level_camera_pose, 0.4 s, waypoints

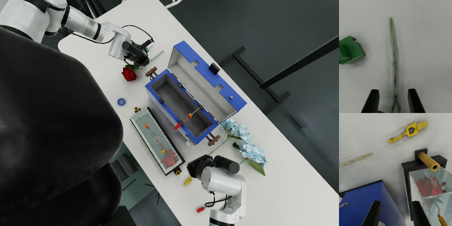R 119 741 -62, -19 97 15, -91 -12 -40, 43. L -149 830 503, 29 92 25, 65 0 -76, 40. Camera 894, 0 98 22, 100 0 0
R530685234481597515409488460043 L463708376529592525565500424040

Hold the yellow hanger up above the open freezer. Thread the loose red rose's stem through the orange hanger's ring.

R531698225481598499402481510044
